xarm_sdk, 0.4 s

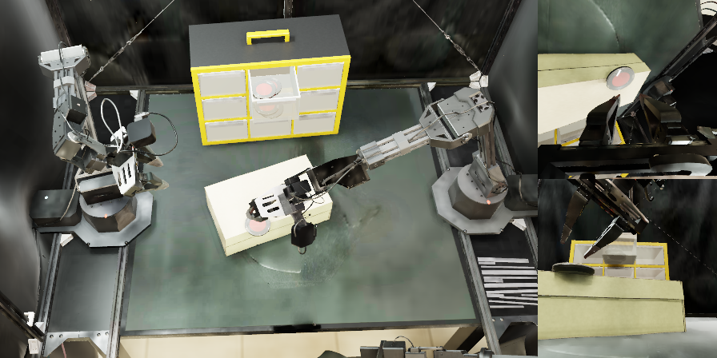R -87 100 142, 14 56 -82, -51 75 42, 42. L -58 303 268, 15 -69 -71, 97 23 -1, 61. Camera -747 101 1264, 56 -3 -83, -4 -100 0
right.set_servo_cartesian([-87.5, 99.7, 142.4, 152.7, 23.1, -157.1])
right.set_gripper_position(593)
left.set_servo_cartesian([-57.7, 302.6, 267.9, -179.0, 44.9, 103.8])
left.set_gripper_position(850)

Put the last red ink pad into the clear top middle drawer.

right.set_servo_cartesian([-105.8, 80.7, 139.6, 134.4, 24.1, -174.0])
right.set_gripper_position(594)
left.set_servo_cartesian([-57.6, 302.6, 267.7, -179.0, 44.8, 104.0])
